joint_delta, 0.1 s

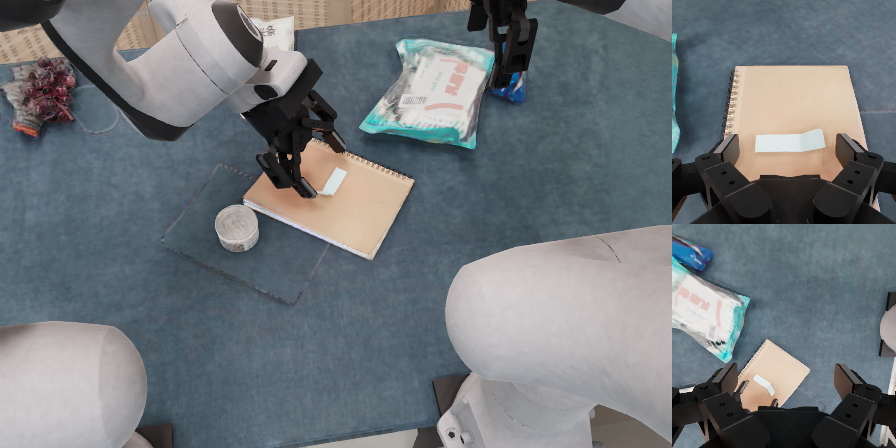R joints 0 -41 -1 -154 -1 112 45, 326 -256 303, -1 0 -100, -100 0 1, 85. L joints -3 27 -25 -129 -44 138 93, 383 -78 43, -37 -51 -77, -80 60 -1, 85. Camera -200 5 852, 52 -9 -85, -17 -99 0

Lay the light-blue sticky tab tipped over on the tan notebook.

L519421511490516419472500
